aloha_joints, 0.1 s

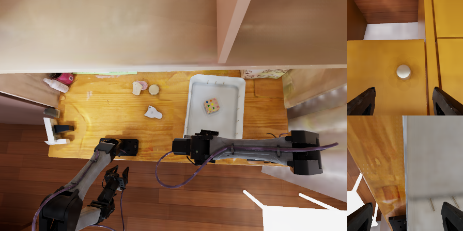R joints 89 101 77 -78 4 7, 15 -83 299, 6 -20 -98, 99 -12 9, 68. L joints 173 128 47 -50 -1 -3, -119 362 111, 66 -10 -75, 9 99 -4, 56. Camera 6 -8 1037, 18 11 -98, 3 -99 -10
[3.020, 2.241, 0.824, -0.879, -0.015, -0.049, 0.62, 1.555, 1.755, 1.348, -1.369, 0.065, 0.117, 0.76]

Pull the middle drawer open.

[3.019, 2.236, 0.821, -0.899, -0.015, -0.049, 0.61, 1.555, 1.755, 1.348, -1.369, 0.065, 0.117, 0.74]
